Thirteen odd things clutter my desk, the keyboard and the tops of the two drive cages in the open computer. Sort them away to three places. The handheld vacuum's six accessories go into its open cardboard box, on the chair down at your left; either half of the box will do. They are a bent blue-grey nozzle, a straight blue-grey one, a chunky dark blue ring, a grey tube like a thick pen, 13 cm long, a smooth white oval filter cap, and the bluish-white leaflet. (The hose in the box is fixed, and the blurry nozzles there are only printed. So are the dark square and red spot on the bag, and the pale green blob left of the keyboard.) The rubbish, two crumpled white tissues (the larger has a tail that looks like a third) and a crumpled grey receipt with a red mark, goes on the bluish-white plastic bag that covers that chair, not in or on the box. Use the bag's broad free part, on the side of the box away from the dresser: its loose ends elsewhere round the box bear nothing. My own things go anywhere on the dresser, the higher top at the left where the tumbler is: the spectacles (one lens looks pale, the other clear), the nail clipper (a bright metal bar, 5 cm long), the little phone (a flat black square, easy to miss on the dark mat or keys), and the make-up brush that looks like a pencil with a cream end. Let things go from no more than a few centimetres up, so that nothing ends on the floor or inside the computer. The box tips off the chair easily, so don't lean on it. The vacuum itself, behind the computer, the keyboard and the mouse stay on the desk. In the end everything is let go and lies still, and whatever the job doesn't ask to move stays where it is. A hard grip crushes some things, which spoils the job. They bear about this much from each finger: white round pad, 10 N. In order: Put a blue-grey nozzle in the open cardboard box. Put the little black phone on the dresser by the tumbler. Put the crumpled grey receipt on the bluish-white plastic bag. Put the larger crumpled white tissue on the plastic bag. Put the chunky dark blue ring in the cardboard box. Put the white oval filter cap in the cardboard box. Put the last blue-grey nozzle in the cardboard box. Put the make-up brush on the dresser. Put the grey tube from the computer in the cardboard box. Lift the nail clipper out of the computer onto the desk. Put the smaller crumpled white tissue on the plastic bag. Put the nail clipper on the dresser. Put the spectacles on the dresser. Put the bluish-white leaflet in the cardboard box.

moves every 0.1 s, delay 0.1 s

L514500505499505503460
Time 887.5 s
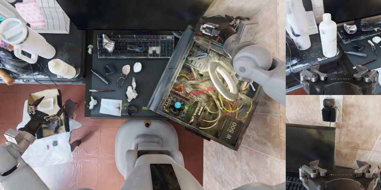C587 R573668341488559580599499516102e635579223 L399703256530557577593503462102e424674124

L528499509498511507460
L536497512498514509460
L536497511498514508468e473484505
L533498510498513507480e473483506
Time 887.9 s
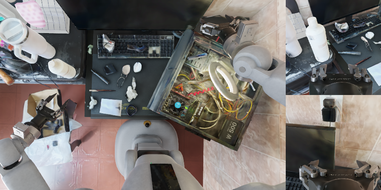C587 R573668341488559580599499516102e635579223 L408703259534561572587509452062e420672126

L528499507498511507490
L522500506498509505500
L513500503499505503500
L510500503499504503500
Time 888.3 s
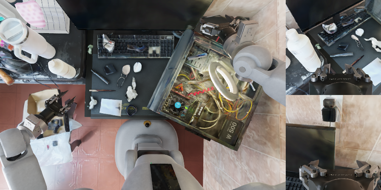C587 R573668341488559580599499516102e635579223 L419702262539566564577515438042e410667129

L512500503499504503500
L512498504500504502500
L509499503500503502500
L507500502499503502500e489491503
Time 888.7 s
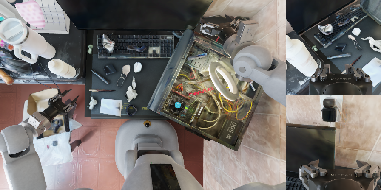C587 R573668341488559580599499516102e635579223 L423702264540568561573517434042e407666131

L507499502499503502500e489490503
L506500501499503501500
L507500501500502501500
L506500502500502501500
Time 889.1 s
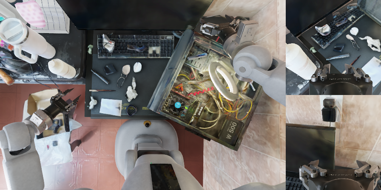C587 R573668341488559580599499516102e635579223 L426702264540570559570518431042e404664132

L504500501
hold
Le497496500
Le497496500
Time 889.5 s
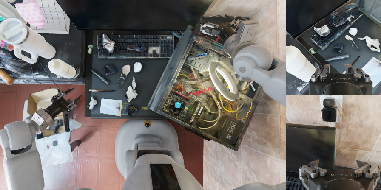C587 R573668341488559580599499516102e635579223 L427702265541570559569518430042e403663133

hold
hold
L501500501500501501500e497497502
L501501502500503502500e492493504
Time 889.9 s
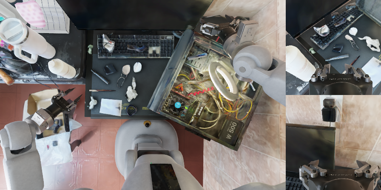C587 R573668341488559580599499516102e635579223 L427702265541570559569518430042e402662133

L501502504499505503500e485488508
L500504506499507505500e479483513
L500505508499509507500e475478517
L502507508498510508500e471472523
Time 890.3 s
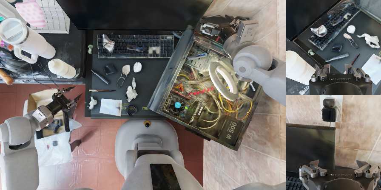C587 R573668341488559580599499516102e635579223 L428702267541573555562522424042e396657138

L502508509497512509500e469467528
L503510509497514509500e469462534
L503512511497515510500e470457540
L503514510496516511500e473454546
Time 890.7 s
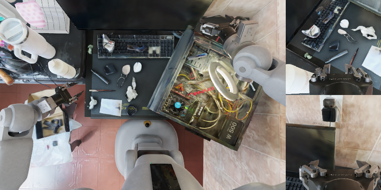C587 R573668341488559580599499516102e635579223 L429705271541580545543526414042e383643150

L504515510496518512500e477451552
L503516510496518512500e483450556
L504517509495518512500e490449559
L504517510495518512500e498449563
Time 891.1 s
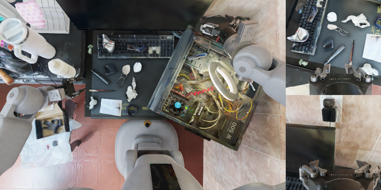C587 R573668341488559580599499516102e635579223 L432711275536588530515526405042e375623171

L504517510495518512500e505451564
L505516510496518512500e513454564
L504516509496517512500e520456563
L504515509496517511500e527460561
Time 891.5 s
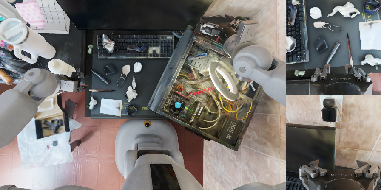C587 R573668341488559580599499516102e635579223 L435717278528594517488521403042e376605194

L505515509496517511500e533465559
L505514510496515510500e537470554
L506512509497514509500e539474549
L505511509498513509500e540479543
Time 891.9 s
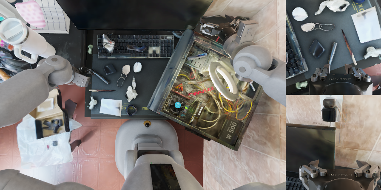C587 R573668341488559580599499516102e635579223 L438723282515599505460511409042e391589221

L507510508497513508500e539483538
L507509508497511506500e537488532
L506507508499509505500e532490525
L505506506499507504500e527493519
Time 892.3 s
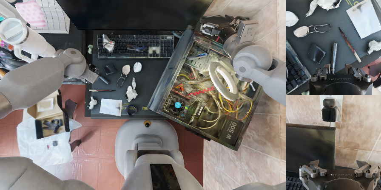C587 R573668341488559580599499516102e635579223 L441726285506600500444503418042e405582235

L505504504499505503500e520496514
L502502504500503502500e512498508
L500501502e505499503
hold
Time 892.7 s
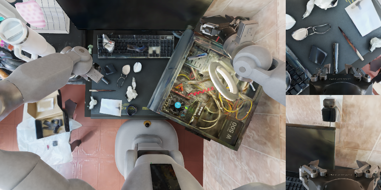C587 R573668341488559580599499516102e635579223 L443728287502600499438500421042e413580240

hold
hold
hold
hold
hold
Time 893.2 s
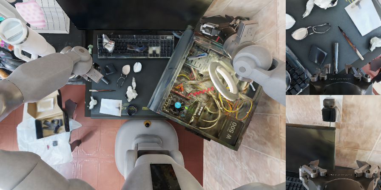C587 R573668341488559580599499516102e635579223 L443728287502600499438500421042e413580241

hold
L501503500
L501505501
L501505502
L501504503
L502505503
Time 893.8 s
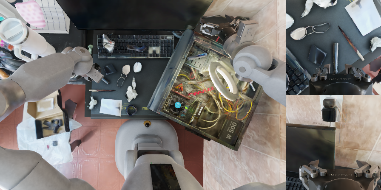C587 R573668341488559580599499516102e635579223 L443730287502600499438500421042e413581242

L502505502
L502505502
L501505503
L501505502
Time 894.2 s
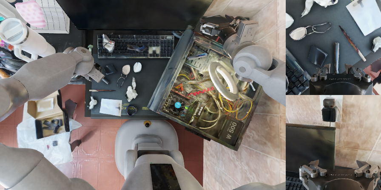C587 R573668341488559580599499516102e635579223 L443732287502600499438500421042e414583243

L501505502
L501505502
L500505502
L500505502
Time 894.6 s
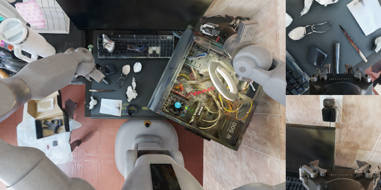C587 R573668341488559580599499516102e635579223 L443734287502600498438500421042e415585244

L501505502
L501505502
L501505502
L500505501
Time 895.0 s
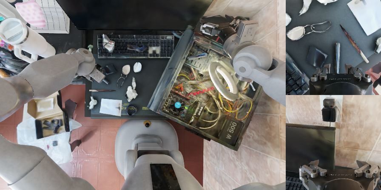C587 R573668341488559580599499516102e635579223 L443736288502600498438500421042e415586245

L500505501
L500504502
L500503502
L501502502
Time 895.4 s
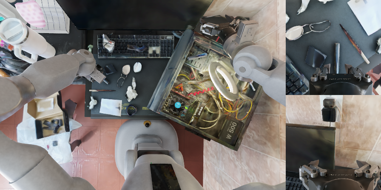C587 R573668341488559580599499516102e635579223 L443739287502600498438500421042e415588246

L501502502
L501502502
L500503502
L500503501
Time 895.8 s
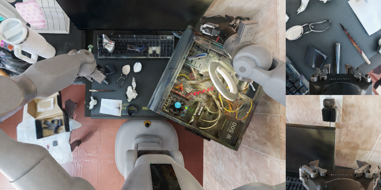C587 R573668341488559580599499516102e635579223 L443740288502600498438500421042e416588246

L500503502
L501502502
L501502502
L501502502
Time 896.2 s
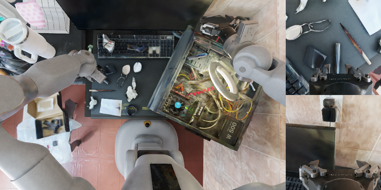C587 R573668341488559580599499516102e635579223 L443741287502600498438500421042e416589246

L500503502
L500503502
L501503501
L501502501
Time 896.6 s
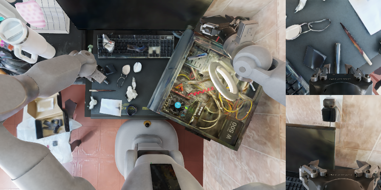C587 R573668341488559580599499516102e635579223 L443742288502600498438500421042e416590247

L501502502
L500503502
L500500500
L500500500
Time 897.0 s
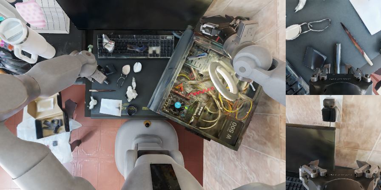C587 R573668341488559580599499516102e635579223 L443743288502600499438500422042e416591247

L500499500
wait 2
L500499500500500500460
L500499500500500500460
L500500500500500500469
L500500500500500500486
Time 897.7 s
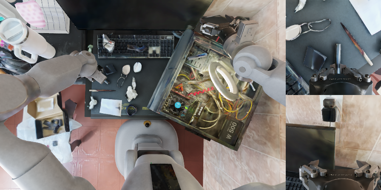C587 R573668341488559580599499516102e635579223 L443743288502600499438500422014e416590247

L500500500500500500486
L500500500500500500486
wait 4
L499477497
L499454493
L498459484503497496490
L497478469504494493490
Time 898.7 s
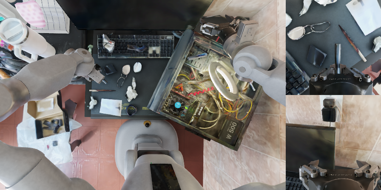C587 R573668341488559580599499516102e635579223 L443731287503600500439502421014e413584242

L495495469501495495490
L499496473502496495490
L495494472504494493490
L488498463504492491490
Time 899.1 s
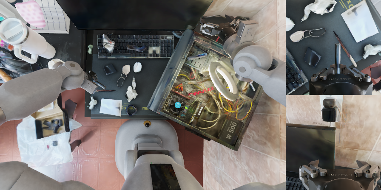C587 R573668341488559580599499516102e635579223 L441727277511599506445511417014e401580228

L487499465504492491490
L483501467504492492490
L482502470504493493490
L480504471503494493490
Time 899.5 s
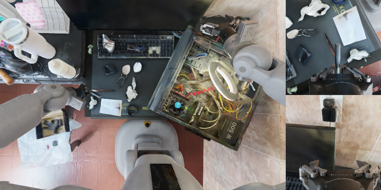C587 R573668341488559580599499516102e635579223 L435727265520597514456522413014e387581210

L478504473503494493490
L474505475503494494490
L473506476503495495490
L471507477503495495490
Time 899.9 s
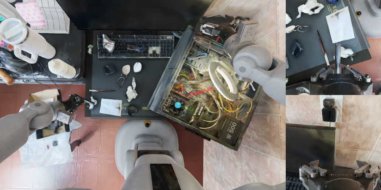C587 R573668341488559580599499516102e635579223 L426728254529593522467531411014e383580195

L468507478503494496490
L466508479503493495490
L467508480504493494490
L466511481504493494490
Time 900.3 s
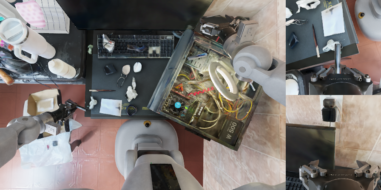C587 R573668341488559580599499516102e635579223 L415731245535589530477539411014e384577193

L468512481503493494490
L466513483503493494490
L466515483504493494490
L465517483502493498490
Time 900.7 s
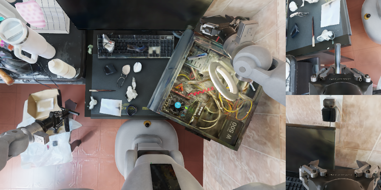C587 R573668341488559580599499516102e635579223 L404735239540583539490547412014e381582191

L465518483499493501490
L468517487497493503490
L468518486495493504490
L469519487495494505490
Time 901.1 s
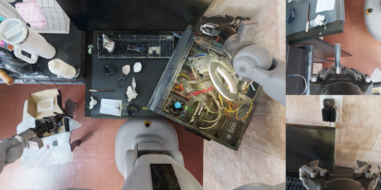C587 R573668341488559580599499516102e635579223 L392743233536584541498545411014e379589190

L469520488495494505490
L470520489495494505490
L469520491495494505490
L470522492496494505490
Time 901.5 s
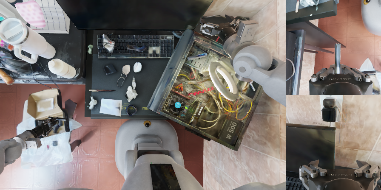C587 R573668341488559580599499516102e635579223 L380751228527589538504538408014e377594189

L470522492496494505490
L471523492495494505490
L470522494496494506490
L471522494496494505490
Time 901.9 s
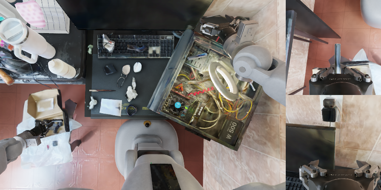C587 R573668341488559580599499516102e635579223 L370760224518593533509532406014e375601187

L471523492495494505490
L469522495496494506490
L470522495496494505490
L471523495496494505490
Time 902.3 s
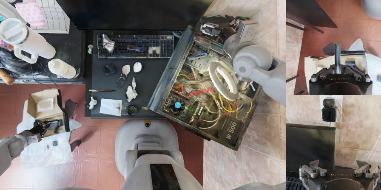C587 R573668341488559580599499516102e635579223 L359770221509596528515526405014e374610183

L470523496496493506490
L474526497495493506490
L477528498495493506490
L482530500498496503490
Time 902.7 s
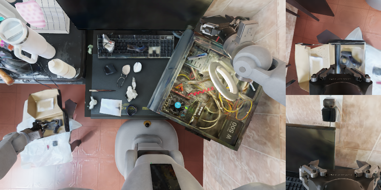C587 R573668341488559580599499516102e635579223 L351780218501598521521521404014e374620178

L484530499
L486532498
L489532500
L493530501
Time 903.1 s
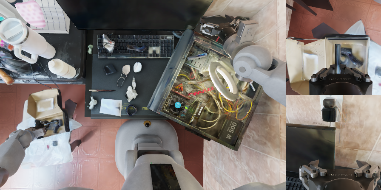C587 R573668341488559580599499516102e635579223 L347795217498598519523519405014e377638174

L493525501
L493519500
L494510500
L495508498
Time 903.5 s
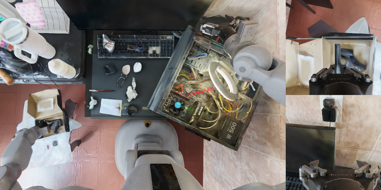C587 R573668341488559580599499516102e635579223 L346805218498598520524520405014e382651173

L497510499
L499511498
L498508499
L496506499
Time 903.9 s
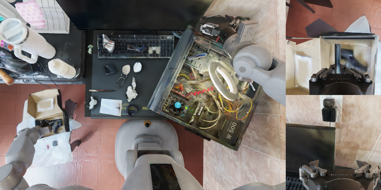C587 R573668341488559580599499516102e635579223 L346809218498598520524520405014e384656174

L498506499
L499506498
L498505499
L498505499
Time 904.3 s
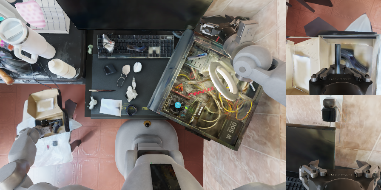C587 R573668341488559580599499516102e635579223 L345811218498598520524520405014e386659175

L498503499
L498501499
L498499499
hold
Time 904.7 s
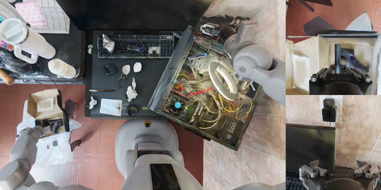C587 R573668341488559580599499516102e635579223 L345812218497598520524520405014e387660175

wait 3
L499499499500500500516
L499499499500500500516
L500499500500500500514
L500499501500500500505
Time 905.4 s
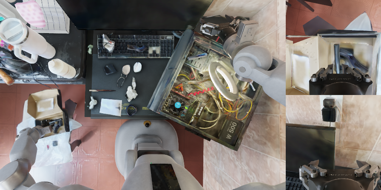C587 R573668341488559580599499516102e635579223 L345812217498598519524519405026e386659175

L500475498
L500452495
L505440499
L521445503
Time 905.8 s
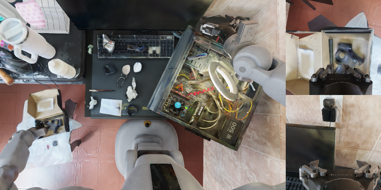C587 R573668341488559580599499516102e635579223 L342799215495598519525520405029e380645173

L532450506
L534452510499501498500
L542457516498501498500
L544461518498501498500
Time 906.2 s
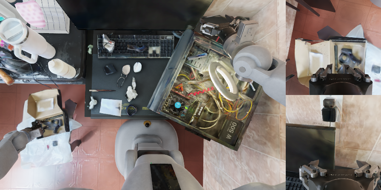C587 R573668341488559580599499516102e635579223 L349779218496598519525520405029e374620178

L547462520498501498500
L544461520
L545461521498500498500
L545461521
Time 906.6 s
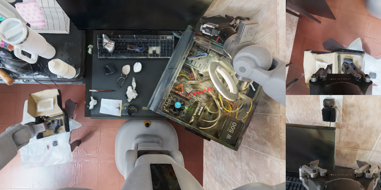C587 R573668341488559580599499516102e635579223 L364763226497599516525516405029e375601188

L544461522498501498500
L544462521
L543463524499500499500
L544464524
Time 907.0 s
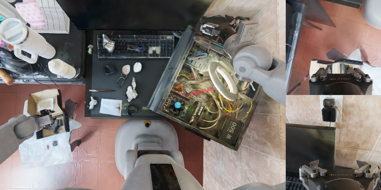C587 R573668341488559580599499516102e635579223 L379747234498599513526513404029e380587193

L544466526499501499500
L543468527498501499500
L536475525
L530480522499501499500
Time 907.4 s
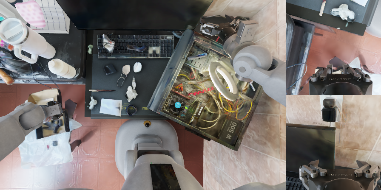C587 R573668341488559580599499516102e635579223 L397732246499599511527511404029e383579195

L527485517
L526485521
L527487520499500499500
L528487521e511493524
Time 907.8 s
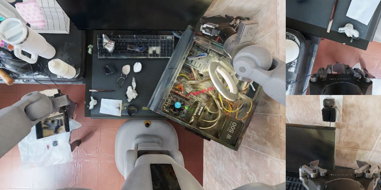C587 R573668341488559580599499516102e635579223 L408726253500600509526509404029e385579198

L526488523499500500500e517488531
L524490524
L524493524499500500500
L525494524e523490534
